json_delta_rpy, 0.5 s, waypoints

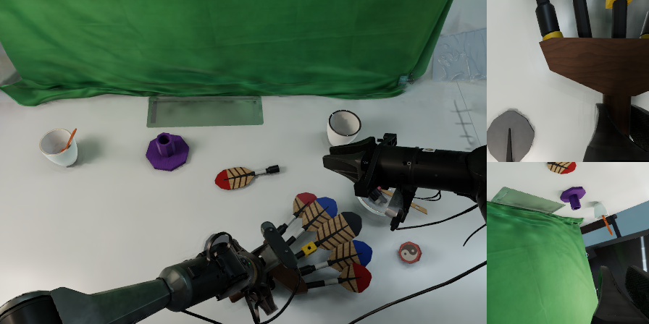R 349 -146 269, 40 80 -45, -80 55 25, 19. L 216 -34 44, 18 -30 -94, -87 -50 -1, 22. Camera 12 15 824, 51 -2 -86, -1 -100 2

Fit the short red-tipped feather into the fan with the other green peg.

{"right": {"position": {"x": 0.1, "y": 0.0, "z": 0.3}, "rotation": {"roll": -0.1, "pitch": -0.2, "yaw": 0.0}, "grip": 0.20}, "left": {"position": {"x": -4.2, "y": 10.3, "z": -24.5}, "rotation": {"roll": 2.4, "pitch": 1.7, "yaw": 0.3}, "grip": 0.00}}
